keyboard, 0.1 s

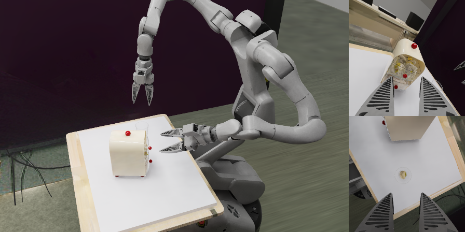R -168 910 1464, -11 99 -2, -99 -10 9, 69. L -48 938 1159, -87 42 27, 4 -48 87, 70. Camera 1123, 0 56 83, 100 0 0

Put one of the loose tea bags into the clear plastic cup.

-
